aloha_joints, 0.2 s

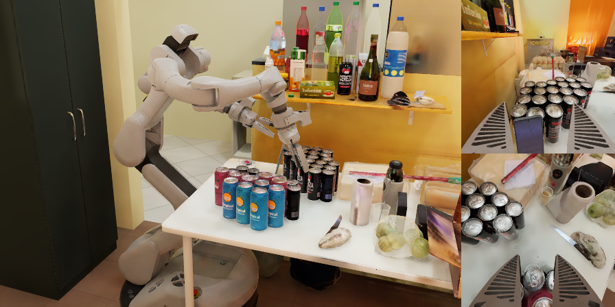R joints 34 -47 -83 -107 137 -62 -61, 547 -81 198, 35 14 -93, 57 -82 9, 66. L joints 127 -4 -9 -164 -4 18 -6, 348 268 218, 93 2 -36, 1 -100 -2, 119. Base. Camera 858 -1687 837, -33 88 -34, 94 35 0
[2.225, -0.071, -0.155, -2.867, -0.075, 0.308, -0.104, 0.99, 0.593, -0.816, -1.440, -1.865, 2.390, -1.080, -1.065, 0.55, 0.000, 0.000, 0.000]

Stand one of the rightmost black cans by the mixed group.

[2.225, -0.071, -0.155, -2.867, -0.075, 0.308, -0.104, 0.99, 0.664, -0.660, -1.531, -1.665, 2.401, -1.159, -0.971, 0.55, 0.000, 0.000, -0.001]
